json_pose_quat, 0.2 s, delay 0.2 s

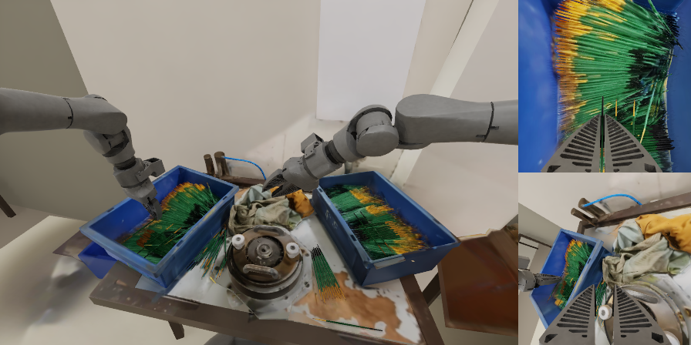R 400 -14 248, 39 55 -74, 8 -82 -56, 30. L 440 385 97, 14 -7 -99, -46 -89 0, 3. Base. Camera -116 26 636, 85 -1 -53, 0 -100 2
{"right": {"position": [0.400, -0.014, 0.248], "rotation": [0.297, -0.933, 0.020, -0.202], "gripper": 0.030}, "left": {"position": [0.440, 0.385, 0.097], "rotation": [0.020, 0.969, -0.235, 0.076], "gripper": 0.003}, "base": [0.000, 0.000, 0.000]}

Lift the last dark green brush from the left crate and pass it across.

{"right": {"gripper": 0.031}, "left": {"position": [0.443, 0.359, 0.162], "rotation": [0.064, 0.971, -0.212, 0.092], "gripper": 0.000}}
